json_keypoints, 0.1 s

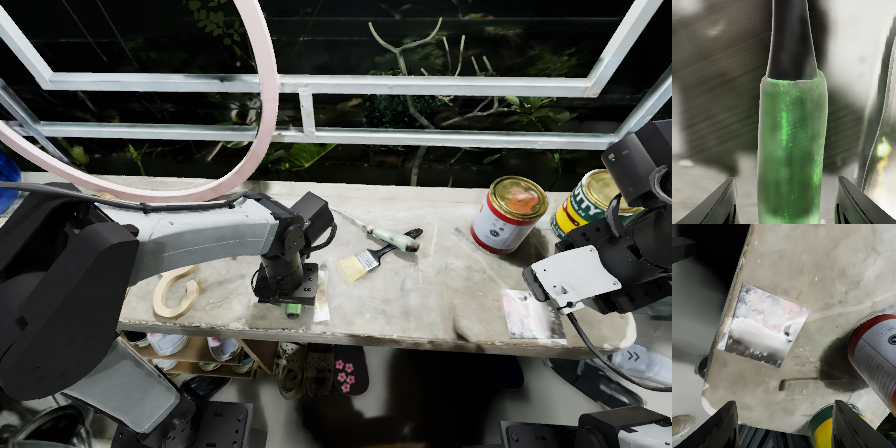R 197 -259 194, 16 4 -99, 90 40 17, 47. L 216 153 23, -6 1 -100, 0 -100 -1, 50. Camera -17 33 629, 56 7 -83, 6 -100 -4
{"right": {"points": [177.4, -263.9, 312.0, 167.0, -272.7, 188.2, 227.3, -246.2, 199.2]}, "left": {"points": [222.6, 151.2, 142.5, 215.6, 117.9, 22.2, 215.6, 187.9, 23.3]}}

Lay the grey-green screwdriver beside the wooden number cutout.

{"right": {"points": [177.3, -263.9, 312.0, 166.7, -272.9, 188.1, 227.8, -246.1, 199.4]}, "left": {"points": [228.5, 147.3, 198.5, 224.7, 112.1, 78.6, 220.8, 182.2, 78.7]}}
